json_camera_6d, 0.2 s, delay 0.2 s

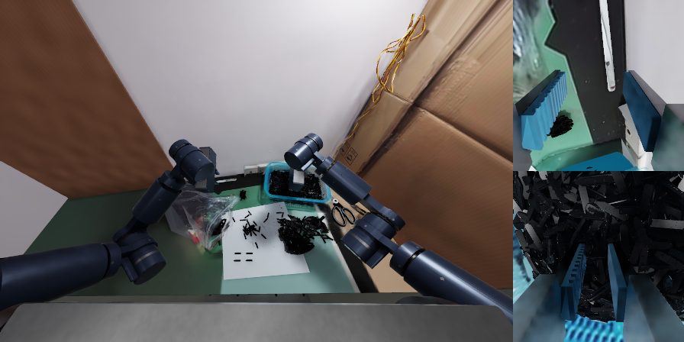R 161 49 781, -4 45 89, -16 88 -45, 16. L -179 33 736, 8 29 95, 0 -96 29, 39. Base. Head 0 51. Camera 703, 0 -62 -78
{"right": {"position": [0.161, 0.049, 0.781], "rotation": [0.987, 0.159, -0.030, -0.156, 0.881, -0.447], "gripper": 0.016}, "left": {"position": [-0.179, 0.033, 0.736], "rotation": [-0.996, 0.024, 0.081, 0.001, -0.956, 0.293], "gripper": 0.039}, "base": [0.000, 0.000, 0.000], "head": [0.000, 0.898]}

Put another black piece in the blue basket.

{"right": {"position": [0.128, 0.043, 0.704], "rotation": [0.995, 0.095, -0.012, -0.088, 0.859, -0.504], "gripper": 0.016}, "left": {"position": [-0.179, 0.033, 0.737], "rotation": [-0.996, 0.025, 0.080, 0.000, -0.956, 0.293], "gripper": 0.040}, "base": [0.000, 0.000, 0.000], "head": [0.000, 0.897]}
